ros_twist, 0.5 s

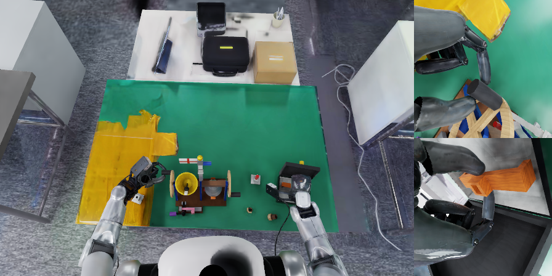R 412 -414 17, 13 -29 -95, 96 -19 19, 19, tips 66 134 61, 40 128 140, 26 99 68, 2 107 71, -20 113 68. L 452 182 145, -4 -98 -20, -100 3 9, 20, tips 48 -127 83, 7 -127 145, -8 -97 68, -29 -99 69, -49 -98 67. Camera 79 14 1326, 41 -2 -91, -3 -100 1

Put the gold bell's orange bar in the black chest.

right_twist: {linear: {x: 0.000, y: 0.000, z: 0.000}, angular: {x: 0.00, y: 0.00, z: 0.00}}
right_gripper: {position: 0.030}
right_thumb: {thumb_x: 0.005, thumb_y: -0.002, thumb_z: 0.005}
right_index: {index_x: 0.000, index_y: 0.005, index_z: 0.003}
right_middle: {middle_x: 0.000, middle_y: 0.000, middle_z: 0.000}
right_ring: {ring_x: 0.000, ring_y: 0.000, ring_z: 0.000}
right_little: {little_x: 0.000, little_y: 0.000, little_z: 0.000}
left_twist: {linear: {x: 0.000, y: 0.000, z: 0.000}, angular: {x: 0.00, y: 0.00, z: 0.00}}
left_gripper: {position: 0.000}
left_thumb: {thumb_x: 0.000, thumb_y: 0.000, thumb_z: 0.000}
left_index: {index_x: 0.000, index_y: 0.000, index_z: 0.000}
left_middle: {middle_x: 0.000, middle_y: 0.000, middle_z: 0.000}
left_ring: {ring_x: 0.000, ring_y: 0.000, ring_z: 0.000}
left_little: {little_x: 0.000, little_y: 0.000, little_z: 0.000}
